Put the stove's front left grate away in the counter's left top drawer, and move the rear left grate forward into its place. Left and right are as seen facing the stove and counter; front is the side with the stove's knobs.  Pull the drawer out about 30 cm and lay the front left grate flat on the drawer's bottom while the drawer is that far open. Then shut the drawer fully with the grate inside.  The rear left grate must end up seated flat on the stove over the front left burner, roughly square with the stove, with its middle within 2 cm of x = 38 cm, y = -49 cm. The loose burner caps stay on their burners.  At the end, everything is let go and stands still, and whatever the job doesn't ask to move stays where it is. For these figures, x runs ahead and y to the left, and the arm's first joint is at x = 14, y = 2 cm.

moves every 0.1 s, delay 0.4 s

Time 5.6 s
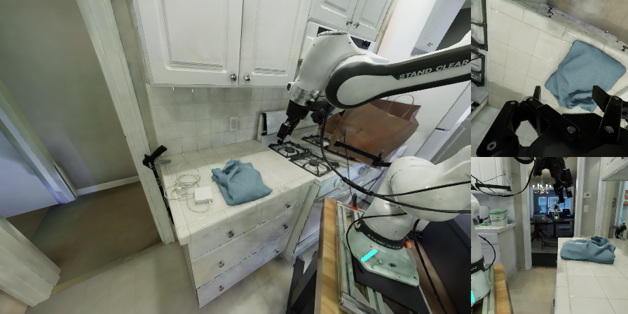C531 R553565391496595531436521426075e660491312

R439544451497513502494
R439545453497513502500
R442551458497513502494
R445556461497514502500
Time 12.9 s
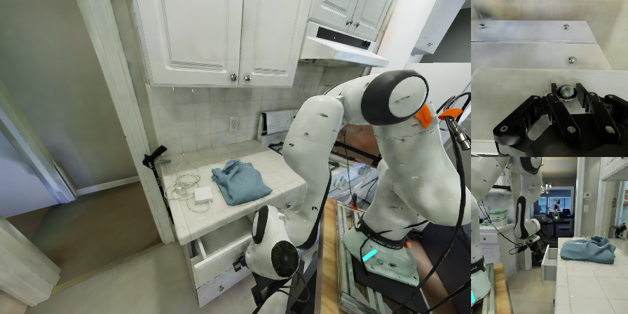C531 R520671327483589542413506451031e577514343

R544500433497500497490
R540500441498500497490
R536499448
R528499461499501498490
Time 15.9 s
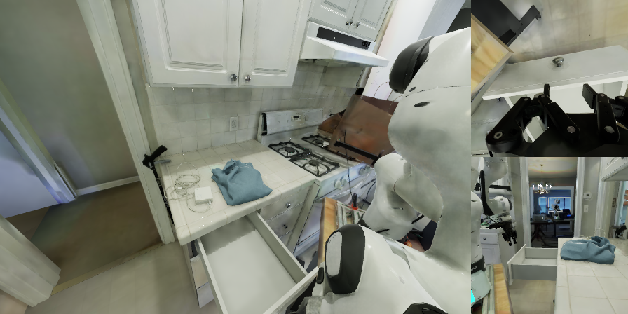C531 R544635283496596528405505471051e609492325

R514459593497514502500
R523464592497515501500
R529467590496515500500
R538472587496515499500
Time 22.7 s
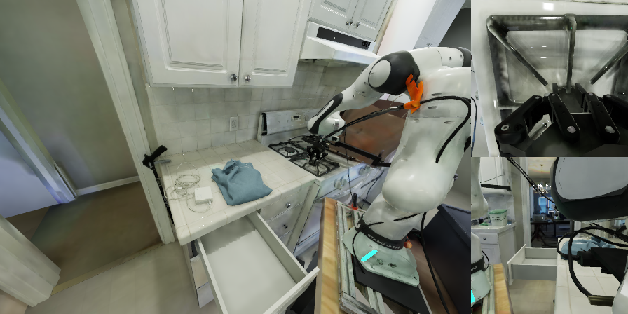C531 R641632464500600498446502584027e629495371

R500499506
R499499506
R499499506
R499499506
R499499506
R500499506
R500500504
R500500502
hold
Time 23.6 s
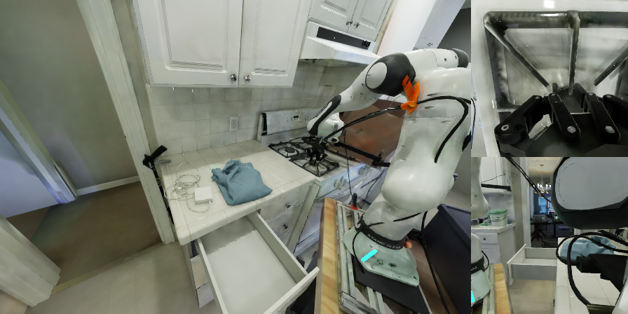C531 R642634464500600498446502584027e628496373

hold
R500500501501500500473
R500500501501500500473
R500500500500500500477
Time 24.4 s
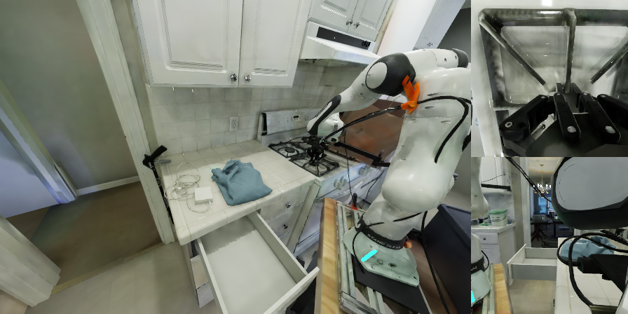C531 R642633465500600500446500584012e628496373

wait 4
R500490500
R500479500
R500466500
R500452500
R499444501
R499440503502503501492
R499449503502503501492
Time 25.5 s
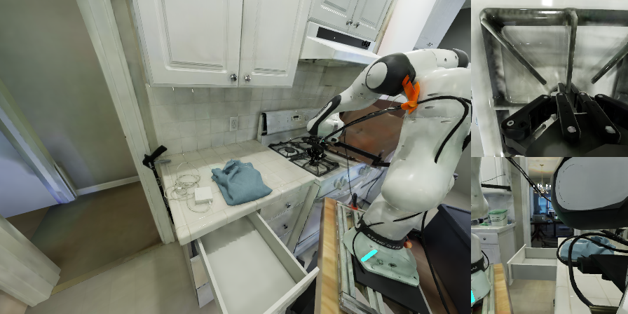C531 R642633465500600499445501584009e629496372

R500461502502503501492
R500471501501503500492
R500477501501503500492
R500479501501503499492
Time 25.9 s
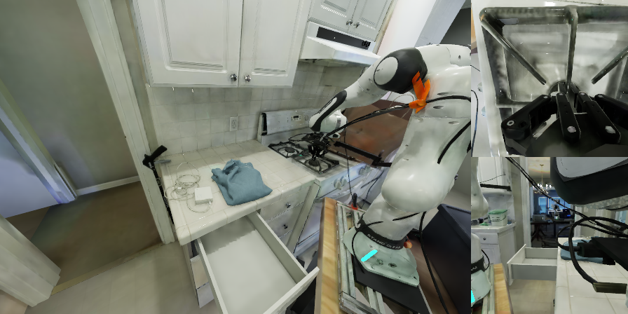C531 R642626465500600499443501582009e631494368

R500478501501503499492
R500478501501503499492
R500478501501503500492
R500478501501503500492
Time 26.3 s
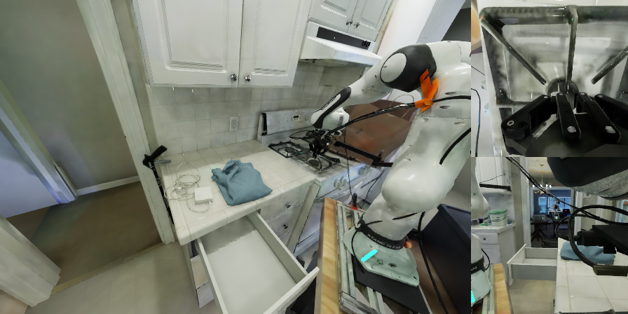C531 R641623465499600499443500582009e633492366

R500478502501503500492
R489476494501503500492
R478473486501503500492
R459468473501503500492
R445463461501503501492
R436459451502501502492
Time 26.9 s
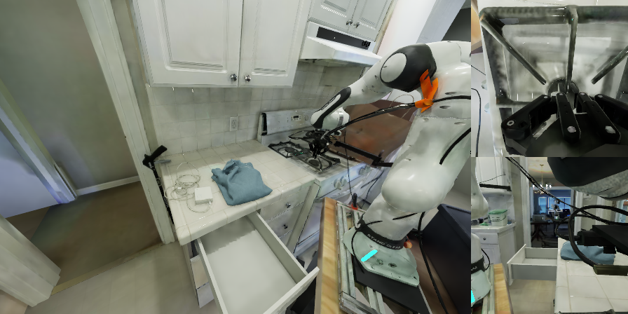C531 R641623465500600499443501582009e633492365

R434456444502499502492
R438455438502492502492
R443454434502485502492
R448454432503481502492
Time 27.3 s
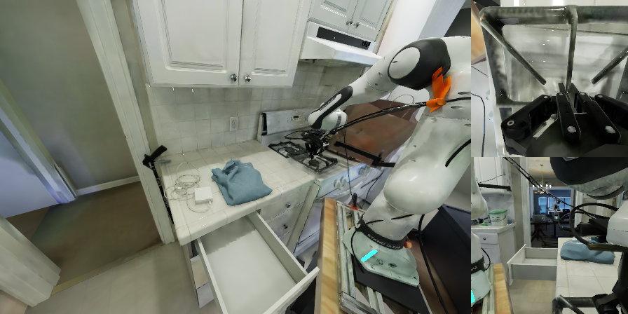C531 R631621459502600498443503582009e633490360

R451455431503479502492
R452456431503479502492
R452457431503478502492
R453459432503478502492
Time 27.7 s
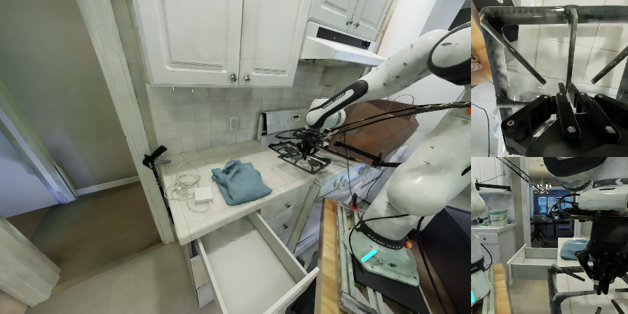C531 R611614442502600497433503575009e639487347

R453462432503477502492
R454465433503477502492
R454468433503477502492
R453471432502478502492
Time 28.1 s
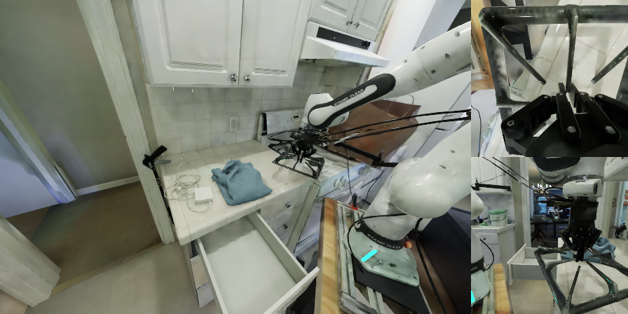C531 R594607422501600497417503556008e648486333

R452474431501479503492
R451477431501479503492
R451479432501479503492
R451481432500480503492
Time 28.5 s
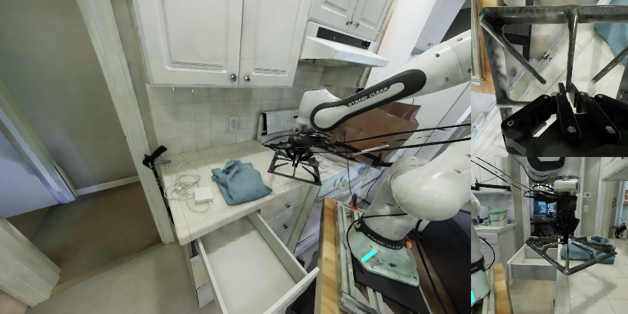C531 R579602402502600499406503534008e655488325

R451482432500480503492
R450483433500480502492
R447485434500480502492
R442485435500480503492
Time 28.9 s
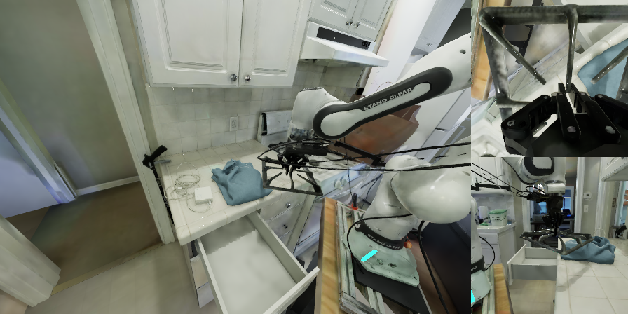C531 R564601381502600500401502511008e658488324

R438486435500481503492e465493509
R436486435499481502492e458493508
R435486434499481502492
R435491435499479502492
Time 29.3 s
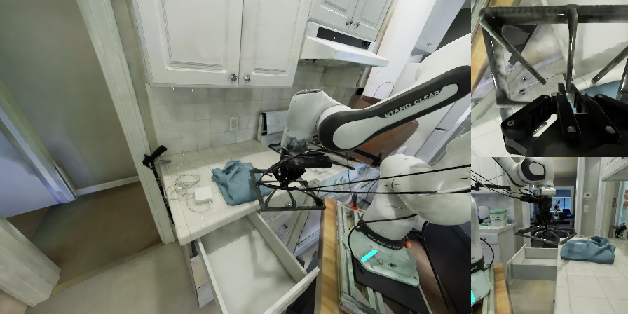C531 R553601359502600500401502488008e656488326

R435497435499478502492
R444512446499483502492
R452524457499488502492
R464534475500494501492
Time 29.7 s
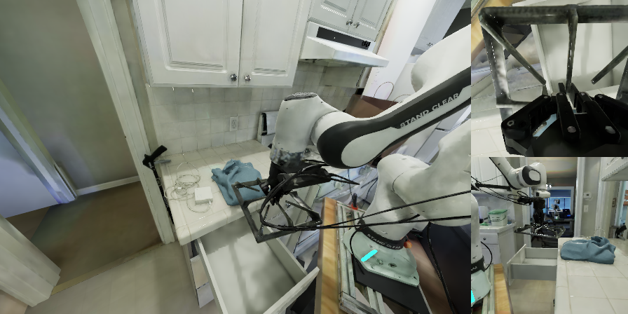C531 R538602338502600501406502467008e646486328

R473537489
R479529497
R482518500502502503492
R484502501502503503492
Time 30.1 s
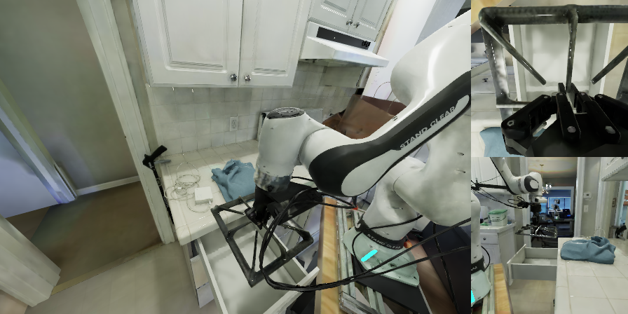C531 R526610321501600499414501450008e630486330

R485490502502503504492
R485483503503503504492
R486480504503503504492
R487480504503503504492
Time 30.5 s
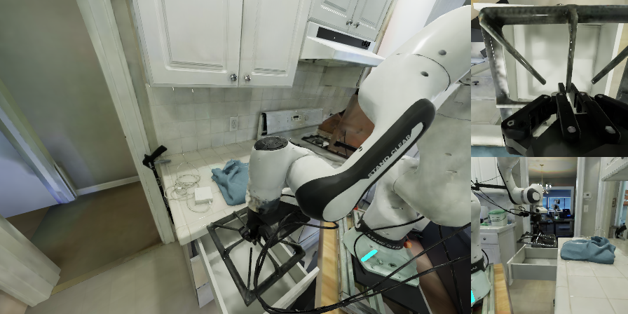C531 R524624319504600498415502447008e617488332

R488481504503503504492
R488481504503503503492
R488481504503503503492
R489494504503504503492
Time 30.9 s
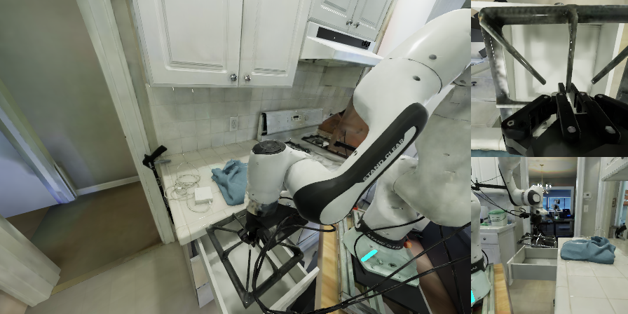C531 R523625318503600498415501447008e615489333

R490506504503504503492
R491522505503504503492
R493534505502504503492
R495541505502504503492
R495543506502504503492
R495543506502504503492
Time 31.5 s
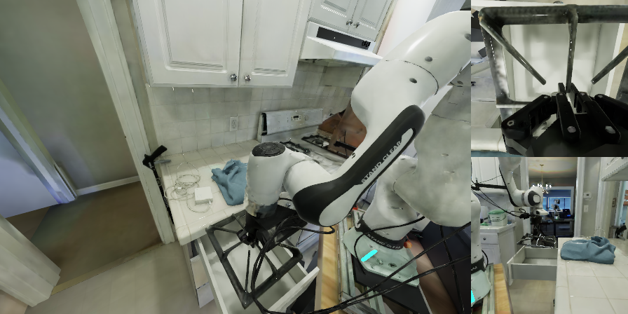C531 R523628318503600498415501447009e613490333

R494542505502504503492
R493540505503504503492
R491539504503504503492
R489536504503503503492
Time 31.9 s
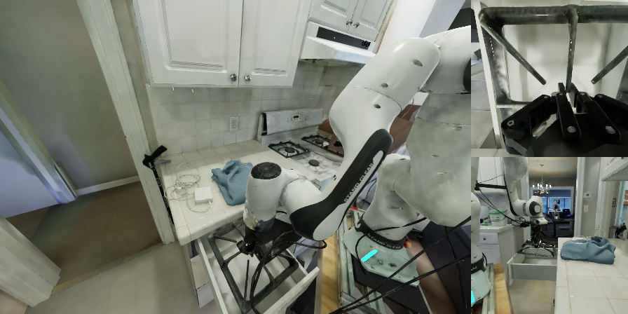C531 R524643319503600498415501448009e602494335

R485535505503503503492
R483528506503503503492
R483522506503502503492
R484513505503502503492
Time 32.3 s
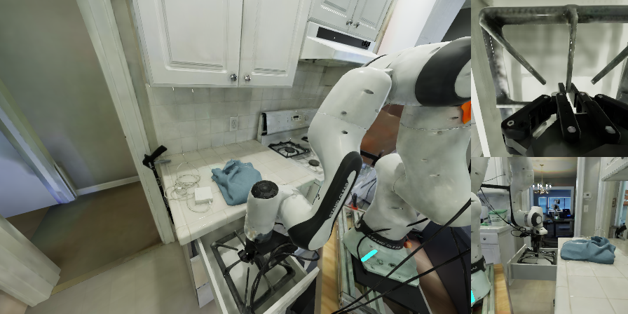C531 R526659320503600498414501449009e591501338

R486505504503502503492
R488501503503502503492
R489499503503502503492
R491500503503502503492
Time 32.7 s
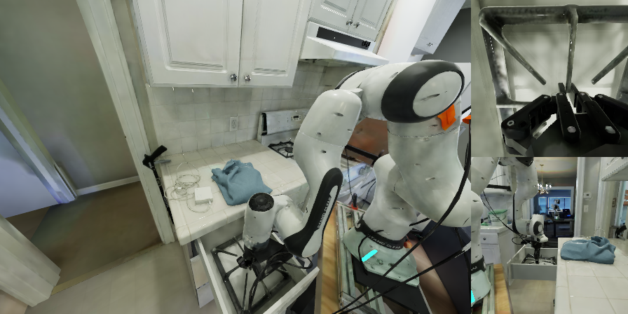C531 R526671321503600497414501449009e582509338

R492502503503502503492
R492504503503502503492
R493505504503502502492
R494502504503502502492
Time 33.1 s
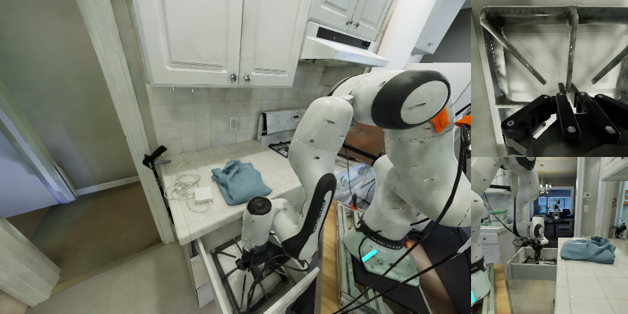C531 R525674321503600497414501449009e579512337

R494499504503503502492
R493497504503503502492
R494496504503503502492
R494496504503502502492
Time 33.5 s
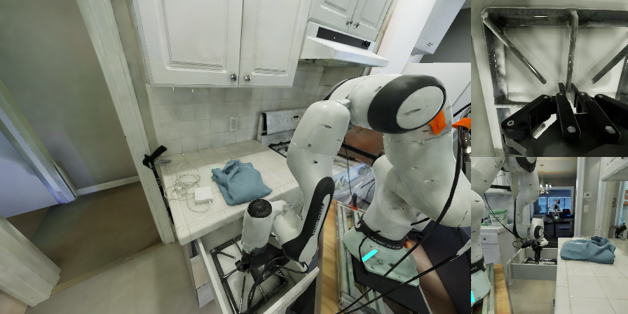C531 R525676321502600497414500449009e577514337

R494496504503502502492
R494496504503502502492
R494496504503502502492
R494496504503502502492
R494496504502502501492
R495496503
R496496503
R497496502
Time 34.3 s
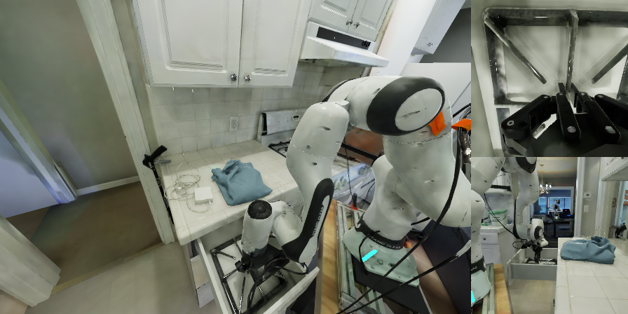C531 R525677321501600498414500449009e577514336

R498496501
R498496501
R498496501
R501496499501501500518
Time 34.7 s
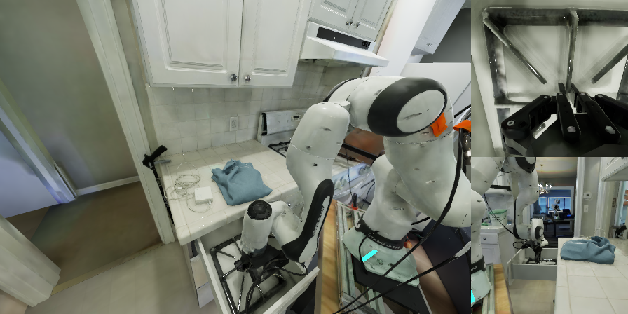C531 R524677322501600499413500450009e577514335

R504496497501500500518
R504495497501500500517
R507497498500500499508
R509487500501500499500
R510477502502500498500
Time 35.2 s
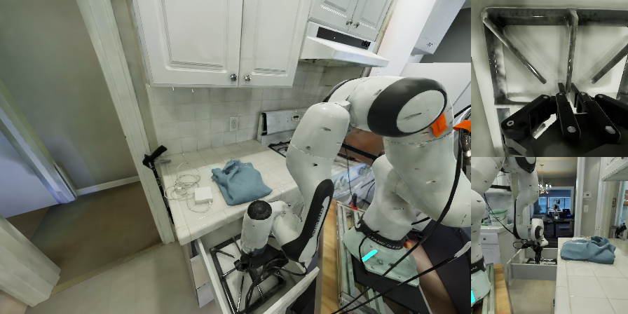C531 R523677322500600499413500451014e577514335

R511454502504500498500
R511433502506499498500
R520421487509499498500
R533418474511500498500
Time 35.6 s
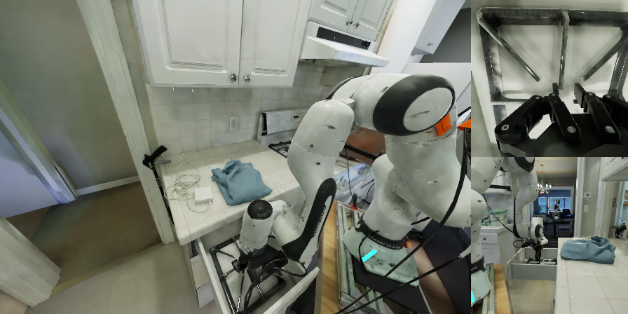C531 R521674321498600500413498450027e579512334

R549435454512500499500
R560453441513501500500
R566473435513501501500
R566486434513501501500
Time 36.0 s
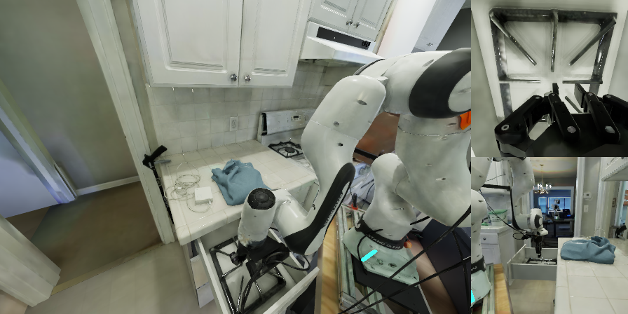C531 R518657320496600506414500449027e589503332

R562501436512502501492
R558511438511502501492
R549527449509501500490
R541540457508501500495
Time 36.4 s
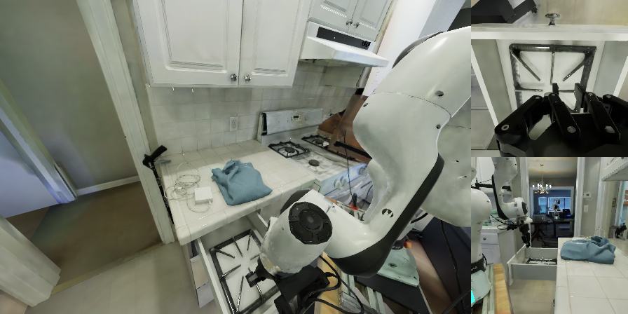C531 R530641300493598517414503449027e606493325

R525556476506501498500
R513567489504502497500
R504568499503502496500
R500566503502501496500
